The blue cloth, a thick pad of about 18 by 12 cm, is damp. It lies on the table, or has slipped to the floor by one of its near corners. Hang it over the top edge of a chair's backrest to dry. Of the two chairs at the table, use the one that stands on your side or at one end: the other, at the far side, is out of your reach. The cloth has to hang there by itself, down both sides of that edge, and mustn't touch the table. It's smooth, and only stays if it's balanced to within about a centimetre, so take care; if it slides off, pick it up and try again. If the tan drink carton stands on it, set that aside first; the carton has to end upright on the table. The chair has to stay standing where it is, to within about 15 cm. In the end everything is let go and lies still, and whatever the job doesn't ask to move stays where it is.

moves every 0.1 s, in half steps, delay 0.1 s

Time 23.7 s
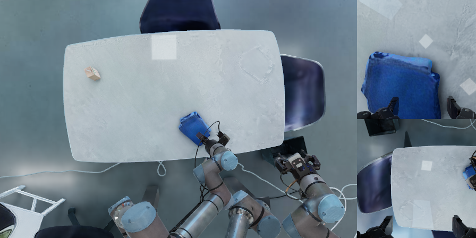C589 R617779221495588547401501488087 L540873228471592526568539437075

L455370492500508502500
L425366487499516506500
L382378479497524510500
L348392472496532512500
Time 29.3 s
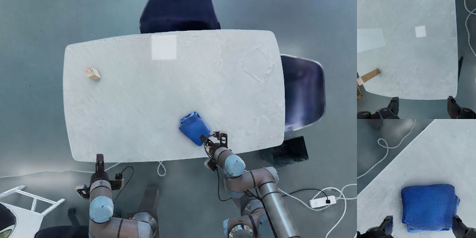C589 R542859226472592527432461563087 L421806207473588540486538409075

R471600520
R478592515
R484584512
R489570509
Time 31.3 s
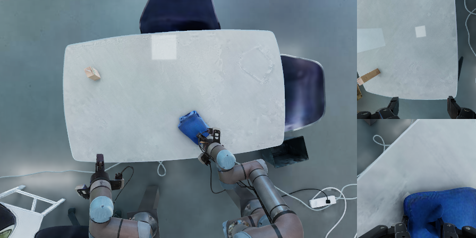C589 R538879229472592527434461564041 L421806207473588540486538409075

hold
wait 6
R493474507
R488446512
R483412518
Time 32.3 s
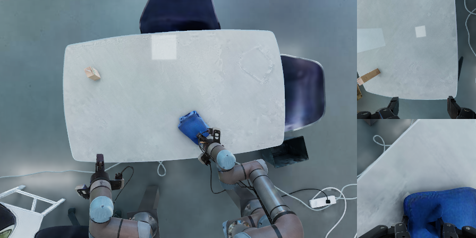C589 R538878229472592527434461564041 L421806207473588540486538409075

R481388524
R490372527500504500490
R498362528500506500490
R528346532500524500490
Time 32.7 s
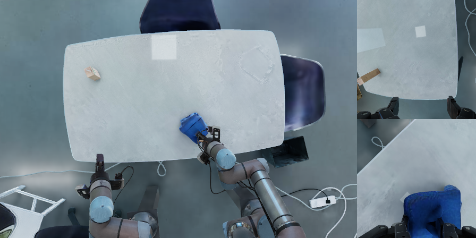C589 R536866232472592527434461565041 L421806207473588540486538409075

R555334536500540500490
R585324542500556500490
R607320543500564500490
R621318545500570500490
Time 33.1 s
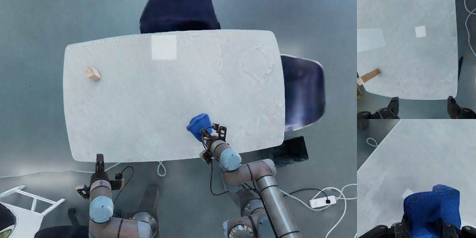C589 R541847237476592531444461573041 L421806207473588540486538409075

R629318546500572500490
R641326548500574500490
R650334552500576500490
R664350556500576500490
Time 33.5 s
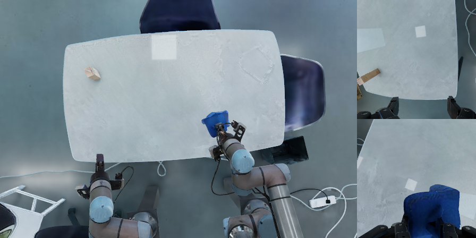C589 R556826242486592536468461586041 L421806207473588540486538409075

R675364559500578500490
R687384563500580500490
R697400564500582500490
R705422567500582500490
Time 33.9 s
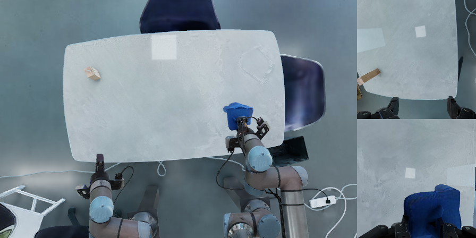C589 R576809250498592539497461592041 L421806207473588540486538409075

R710440570500582500490
R714462573500580500490
R718476573500578500490
R720490574500576498490
